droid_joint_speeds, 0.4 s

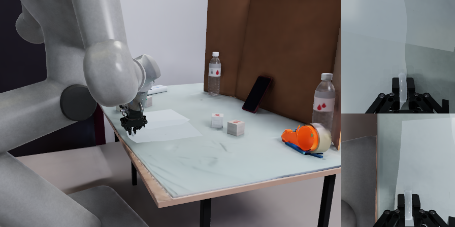R joints 0 24 -55 -101 -14 43 33, 219 42 19, 12 52 -85, 98 -22 0, 9. L joints -7 47 38 -87 7 6 -59, 301 189 20, 0 -53 -85, -100 1 0, 9. Camera -271 -976 416, 51 81 -29, 84 -54 0

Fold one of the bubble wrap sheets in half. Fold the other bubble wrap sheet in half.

[-0.14, 0.30, 0.11, -0.24, 0.08, -0.08, 0.02, 1.00, 0.02, 0.08, -0.04, -0.03, -0.05, -0.03, -0.03, 1.00]
